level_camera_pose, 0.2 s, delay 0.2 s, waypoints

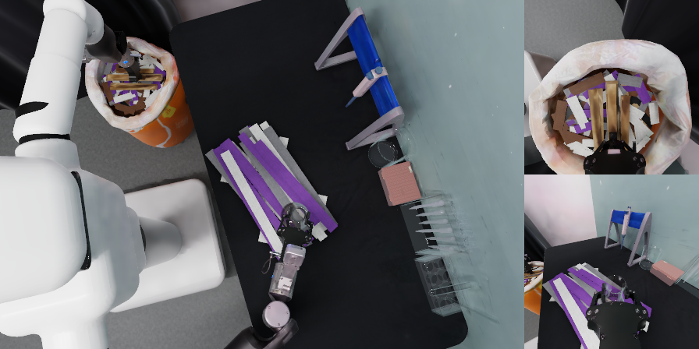R 97 999 54, 25 26 93, 96 0 -26, 39. L -453 1316 583, 0 100 0, 2 0 100, 0. Camera 1154, 0 99 16, 100 0 0
R524750264525526593596500474039 L387829396500600500502500600000

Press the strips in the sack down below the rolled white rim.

R524750264525526593596501474069 L387836396500600500502500600000
